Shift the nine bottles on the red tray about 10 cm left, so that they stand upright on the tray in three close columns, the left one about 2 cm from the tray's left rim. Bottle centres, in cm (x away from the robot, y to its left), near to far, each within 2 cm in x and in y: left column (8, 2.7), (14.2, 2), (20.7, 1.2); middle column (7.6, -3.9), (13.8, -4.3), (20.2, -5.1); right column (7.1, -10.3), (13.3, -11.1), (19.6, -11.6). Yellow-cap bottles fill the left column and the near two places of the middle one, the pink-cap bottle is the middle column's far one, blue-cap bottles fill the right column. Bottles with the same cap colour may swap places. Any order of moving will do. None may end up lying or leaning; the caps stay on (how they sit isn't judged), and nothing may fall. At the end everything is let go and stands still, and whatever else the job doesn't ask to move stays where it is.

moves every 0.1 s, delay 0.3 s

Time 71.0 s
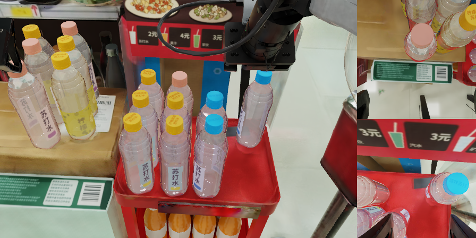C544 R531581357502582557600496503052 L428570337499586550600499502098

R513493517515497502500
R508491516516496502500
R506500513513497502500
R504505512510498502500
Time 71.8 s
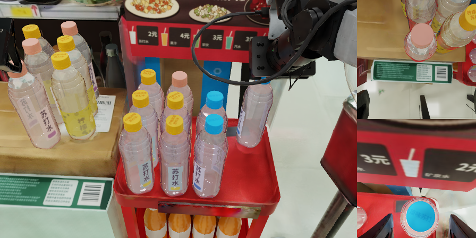C544 R540587365500572570600496504052 L428570337499586550600499502098

R500505505504500502500
R500507504
R500507504
R500507505
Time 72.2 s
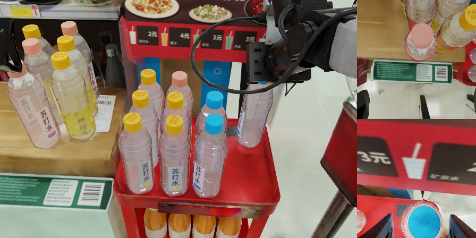C544 R539590366499570572600496505052 L428570337499586550600499502098

R500506504
R501504503
R501503503
R501504502
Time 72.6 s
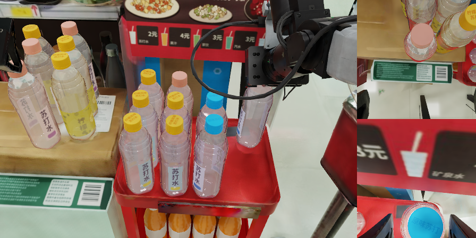C544 R539591367499569573600496505052 L428570337499586550600499502098

R501504502
R501504502
R500504501
R500502501
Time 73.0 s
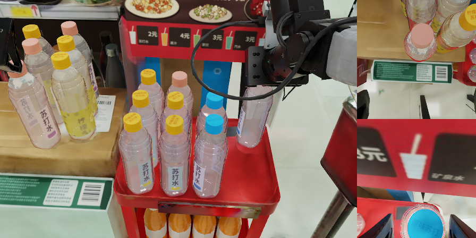C544 R539591367499568573600496505052 L428570337499586550600499502098

hold
hold
hold
hold
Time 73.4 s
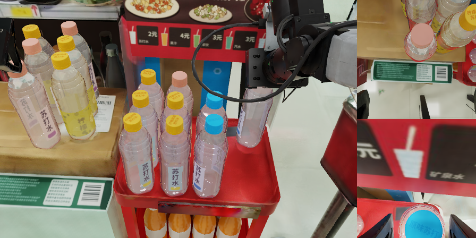C544 R540592367498568573600497505052 L428570337499586550600499502098

hold
R500501499499500500465
R500501499499500500465
R500501500500500500481
